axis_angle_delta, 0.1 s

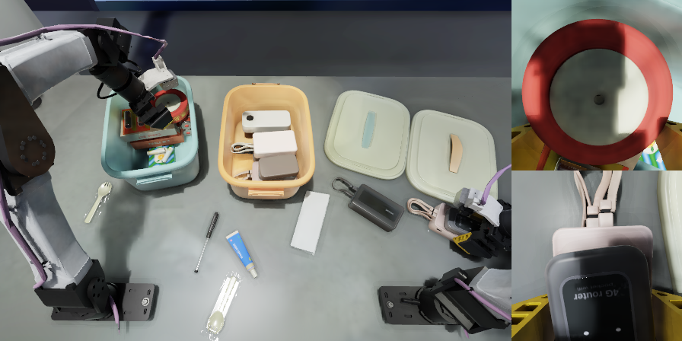R 166 -472 25, 20 28 -94, 83 -55 1, 72. L 458 293 102, 21 -26 -94, -79 -62 -1, 94. Camera -8 23 608, 49 1 -87, 1 -100 0

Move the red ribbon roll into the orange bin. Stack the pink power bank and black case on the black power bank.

right position: -0.2 0.0 0.7; rotation: -0.68 0.73 0.00 0.5; gripper: 3.2
left position: -0.2 -0.2 -0.1; rotation: -0.73 0.37 -0.58 0.7; gripper: 9.4
